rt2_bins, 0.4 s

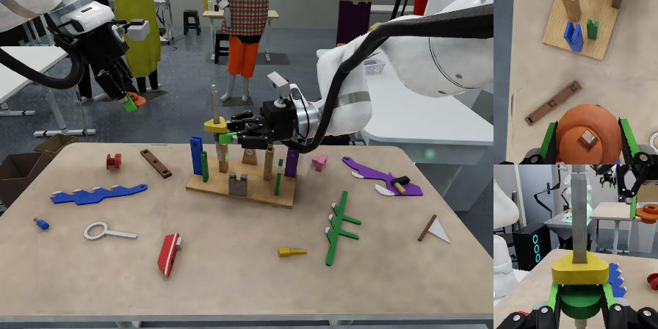R 467 45 232, -27 96 0, 96 27 3, 40. L 553 264 267, 4 -36 -93, -99 -13 0, 60. Camera -75 5 557, 79 -3 -61, -2 -100 2

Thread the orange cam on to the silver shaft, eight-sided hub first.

0 128 128 128 128 128 128 254 103 70 170 118 128 73 196
